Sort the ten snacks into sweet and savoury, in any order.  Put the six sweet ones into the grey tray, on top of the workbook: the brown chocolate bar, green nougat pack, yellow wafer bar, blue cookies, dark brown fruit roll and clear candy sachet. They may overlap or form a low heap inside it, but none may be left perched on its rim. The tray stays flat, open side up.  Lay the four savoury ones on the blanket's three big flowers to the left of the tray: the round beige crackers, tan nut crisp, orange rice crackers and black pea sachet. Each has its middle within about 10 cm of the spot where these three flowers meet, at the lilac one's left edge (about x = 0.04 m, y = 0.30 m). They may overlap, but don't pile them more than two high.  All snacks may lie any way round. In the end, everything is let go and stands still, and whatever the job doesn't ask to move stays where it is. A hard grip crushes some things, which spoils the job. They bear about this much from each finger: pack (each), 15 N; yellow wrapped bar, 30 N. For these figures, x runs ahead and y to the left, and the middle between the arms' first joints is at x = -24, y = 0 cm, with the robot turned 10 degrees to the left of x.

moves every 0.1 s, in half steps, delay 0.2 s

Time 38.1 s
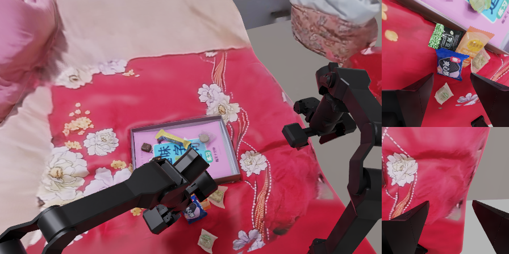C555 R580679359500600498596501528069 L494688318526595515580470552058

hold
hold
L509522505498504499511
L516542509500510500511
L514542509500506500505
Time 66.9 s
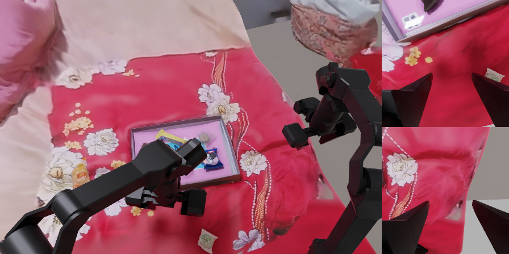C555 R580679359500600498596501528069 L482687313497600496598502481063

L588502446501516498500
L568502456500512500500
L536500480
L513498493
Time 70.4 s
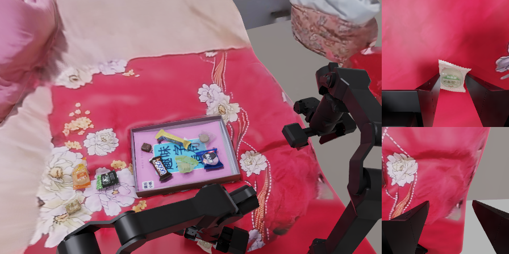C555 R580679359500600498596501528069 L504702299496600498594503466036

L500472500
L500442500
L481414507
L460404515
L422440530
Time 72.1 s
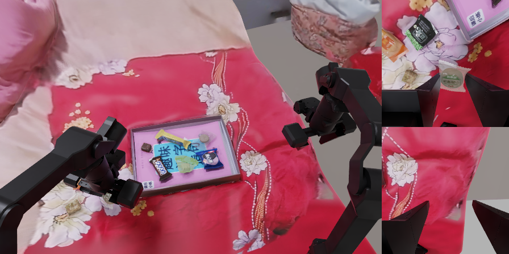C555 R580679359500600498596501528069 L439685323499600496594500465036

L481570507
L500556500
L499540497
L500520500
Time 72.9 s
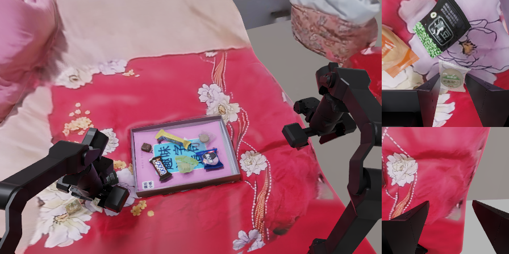C555 R580679359500600498596501528069 L430701326499600496593499465036

hold
L501498498500502500514
L500496500500502500513
L500456500500502500508
L501420498
L500388485
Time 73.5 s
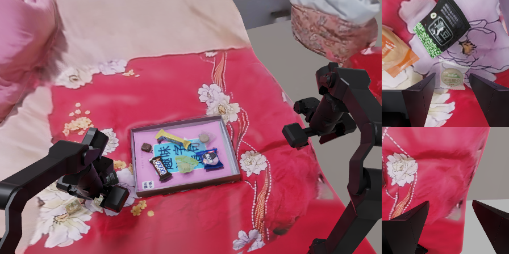C555 R580679359500600498596501528069 L431700327499600497593500464049

L499376470
L499396462
L500422460
L499462477
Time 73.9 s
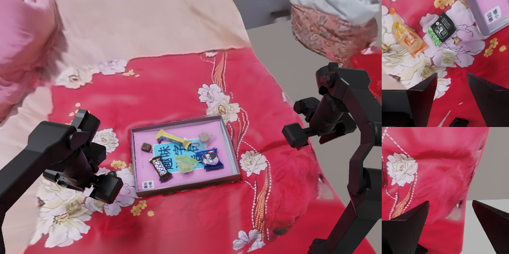C555 R580679359500600498596501528069 L430678323499600496593500464047

L500486492
hold
hold
hold
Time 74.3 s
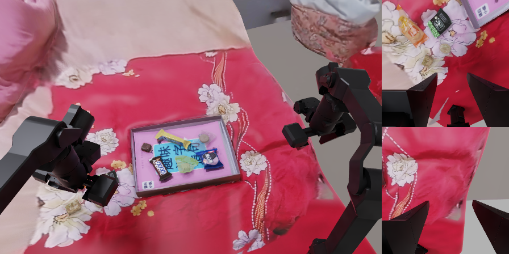C555 R580679359500600498596501528069 L430671319499600496593500464047

hold
hold
hold
hold
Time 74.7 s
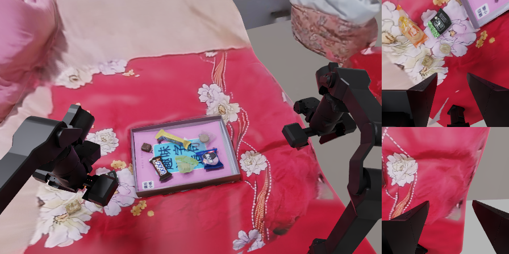C555 R580679359500600498596501528069 L430671319499600496593500464047

hold
hold
hold
hold
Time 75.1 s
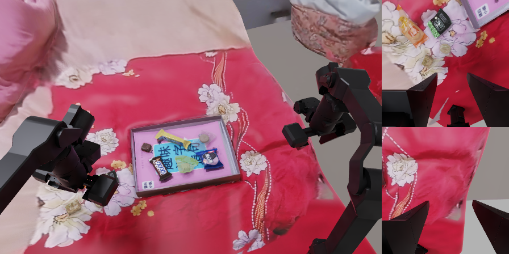C555 R580679359500600498596501528069 L430671319499600496593500464047

hold
hold
hold
hold
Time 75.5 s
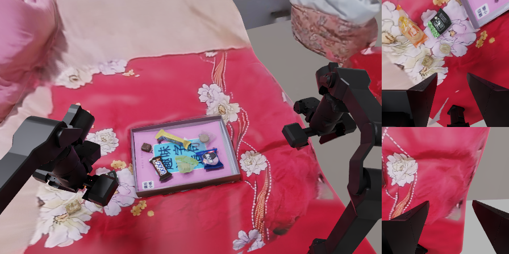C555 R580679359500600498596501528069 L431671319499600496593499464047

done
